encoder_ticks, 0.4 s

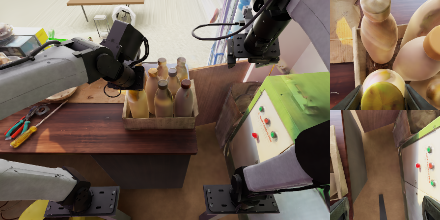R joints 3 82 95 -80 7 7, 302 -249 277, 40 -11 -91, -11 -99 7, 73. L joints -34 76 66 -44 -18 -23, 317 87 204, 64 -6 -77, -10 -100 -1, 41. Camera -97 -19 568, 62 0 -78, -1 -100 -2
2078,2975,3130,1139,2132,2123,73,1656,2917,2800,1553,1841,1789,41

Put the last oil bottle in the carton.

2078,2975,3130,1139,2132,2123,74,1654,2911,2783,1555,1844,1785,0
